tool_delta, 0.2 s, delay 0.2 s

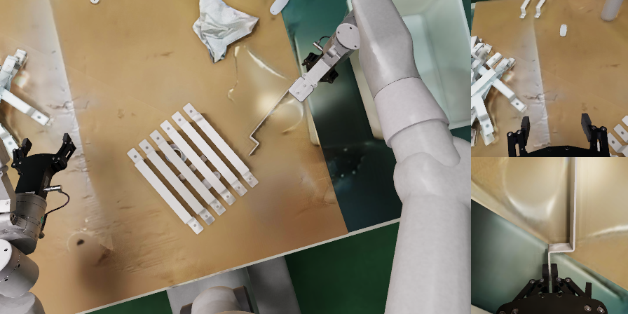R 240 850 265, -9 99 -11, -77 0 64, 3. L -342 671 69, -11 60 80, 99 0 14, 71. Camera 874, 4 100 6, 100 -4 0

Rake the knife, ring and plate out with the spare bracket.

R505501498500499500497
